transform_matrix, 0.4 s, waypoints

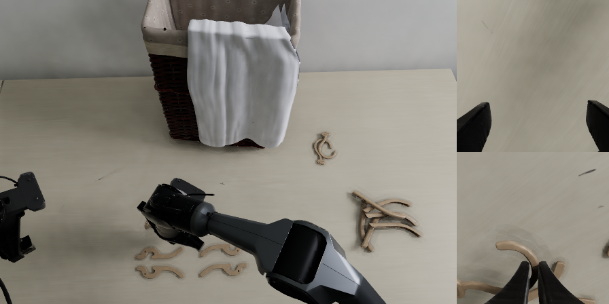R 222 121 45, 2 3 -100, -55 -84 -4, 7. L 205 427 124, 2 2 -100, -84 -54 -2, 79. Camera -2 3 855, 48 -1 -88, 0 -100 1
right matrix: 0.836 -0.549 0.020 0.222 -0.549 -0.835 0.034 0.121 -0.002 -0.039 -0.999 0.045; gripper: 0.007
left matrix: 0.540 -0.842 0.017 0.205 -0.842 -0.540 0.016 0.427 -0.004 -0.023 -1.000 0.124; gripper: 0.079

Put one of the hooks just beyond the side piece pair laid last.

right matrix: 0.839 -0.544 0.020 0.218 -0.544 -0.839 0.017 0.128 0.008 -0.025 -1.000 0.024; gripper: 0.000
left matrix: 0.541 -0.841 0.018 0.205 -0.841 -0.541 0.016 0.427 -0.004 -0.024 -1.000 0.124; gripper: 0.080
